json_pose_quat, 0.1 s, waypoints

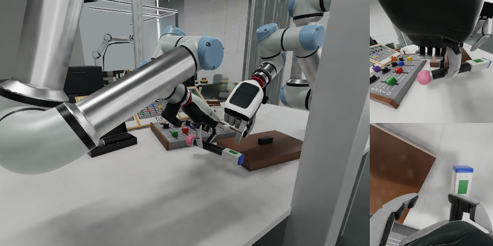R 83 -4 121, 14 3 -99, -25 97 0, 48, tips 29 100 208, 31 161 208, 11 102 144, -14 105 142, -31 108 141. L 186 86 77, 0 0 -100, 25 -97 0, 29, tips -30 97 212, -32 141 212, -14 98 148, 10 103 143, 26 109 141. Camera -361 557 398, 78 -54 -31, -57 -82 0
{"right": {"position": [0.083, -0.004, 0.121], "rotation": [0.069, -0.127, 0.989, 0.008], "gripper": 0.048, "thumb": [0.029, 0.100, 0.208], "index": [0.031, 0.161, 0.208], "middle": [0.011, 0.102, 0.144], "ring": [-0.014, 0.105, 0.142], "little": [-0.031, 0.108, 0.141]}, "left": {"position": [0.186, 0.086, 0.077], "rotation": [0.001, 0.992, 0.125, 0.001], "gripper": 0.029, "thumb": [-0.030, 0.097, 0.212], "index": [-0.032, 0.141, 0.212], "middle": [-0.014, 0.098, 0.148], "ring": [0.010, 0.103, 0.143], "little": [0.026, 0.109, 0.141]}}

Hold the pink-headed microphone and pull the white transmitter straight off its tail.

{"right": {"position": [0.082, -0.004, 0.122], "rotation": [0.075, -0.131, 0.988, 0.010], "gripper": 0.053, "index": [0.030, 0.160, 0.208]}, "left": {"position": [0.186, 0.085, 0.077], "rotation": [0.001, 0.992, 0.124, -0.001], "gripper": 0.000, "index": [-0.031, 0.140, 0.212]}}
